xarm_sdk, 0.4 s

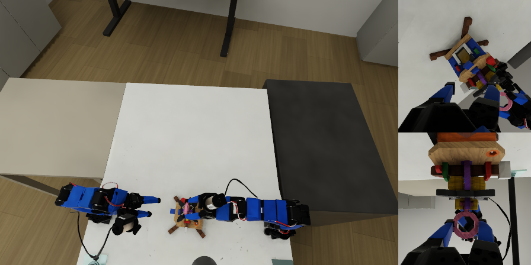R 2 5 175, 3 91 -41, -100 3 1, 34. L -6 122 144, -4 -73 -68, 71 -51 49, 45. Camera -90 -19 824, 47 2 -88, 8 -100 2
right.set_servo_cartesian([2.5, 4.9, 174.6, 178.2, 65.9, -93.6])
right.set_gripper_position(255)
left.set_servo_cartesian([-5.9, 122.1, 144.1, 144.1, 32.5, 33.1])
left.set_gripper_position(340)

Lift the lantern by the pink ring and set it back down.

right.set_servo_cartesian([3.0, 6.2, 216.5, 178.3, 65.2, -93.4])
right.set_gripper_position(0)
left.set_servo_cartesian([-5.9, 122.2, 146.7, 144.1, 32.5, 33.1])
left.set_gripper_position(343)
